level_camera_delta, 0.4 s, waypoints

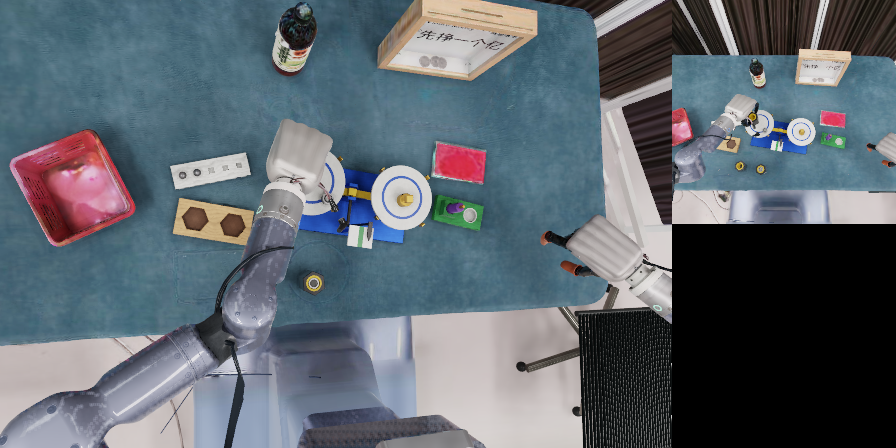R 622 744 -10, -18 97 -19, -72 0 70, 50, tips -15 90 130, -26 137 140, -29 76 89, -43 78 74, -58 79 61. L 140 735 123, 35 93 -14, 37 0 93, 40, tips 7 91 124, 26 125 144, 23 80 76, 40 82 68, 57 81 60. Camera 894, 25 97 5, 97 -25 0

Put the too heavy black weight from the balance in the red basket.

R500500500500500500503t500501499i500500500 L344501481501486500460
